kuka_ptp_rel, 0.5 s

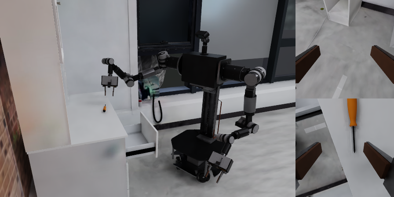R joints 159 -59 -96 -69 35 125 -49, 677 -559 109, 21 11 -97, 72 -69 8, 61. L joints -81 -88 104 -101 15 46 -20, 637 466 -230, 75 0 -66, 0 -100 0, 74. Torso joints 492. Base. Head -28 39. Camera 1776 995 754, -67 -66 -34, -70 71 0

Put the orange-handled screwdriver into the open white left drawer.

R: GRIP(60.2)
SET_base({forward 24.3, left -2.0, turn_left 2.72})
